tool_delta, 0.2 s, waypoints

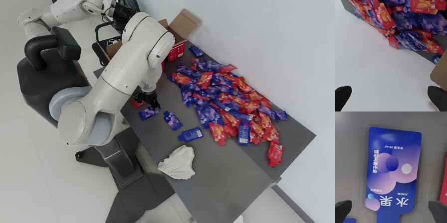R -93 781 552, 0 100 0, -59 0 81, 81. L -111 462 838, 87 49 4, -40 65 65, 82. Camera 837, 0 83 55, 100 0 0

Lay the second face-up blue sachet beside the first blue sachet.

R478452490500500436501 L501500500500500500501
